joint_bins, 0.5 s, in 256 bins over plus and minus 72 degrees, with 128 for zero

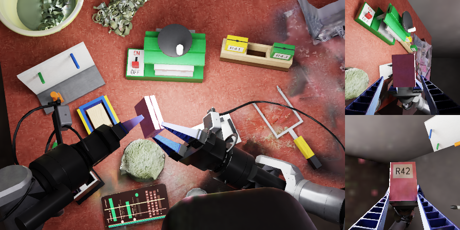R joints -25 -32 69 -74 -29 -61 24, 319 41 202, 53 76 37, -14 51 -85, 54. L joints -30 91 -55 -140 7 13 -48, 332 99 231, 54 -67 -51, 14 -53 84, 75. Camera 133 36 1120, 23 -3 -97, -12 -99 0

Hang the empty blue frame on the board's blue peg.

136 100 130 120 134 122 126 33 100 102 102 126 142 203 156 236
